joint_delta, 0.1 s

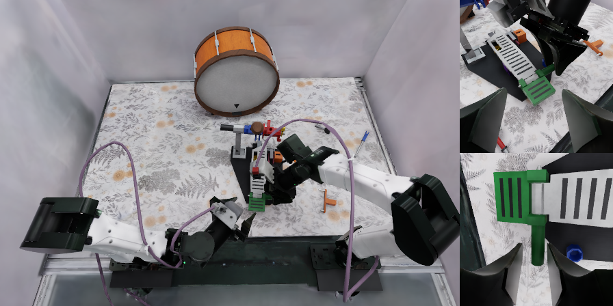R joints 35 81 46 -37 -31 -41, 175 -103 62, -8 56 -83, 98 -11 -17, 27. L joints -94 71 16 47 -54 -6, 113 0 149, 76 -64 -8, -65 -76 0, 66. Camera -126 23 853, 51 2 -86, 0 -100 -2

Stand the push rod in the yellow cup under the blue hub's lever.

R500493496502511504499 L500500500500500500499
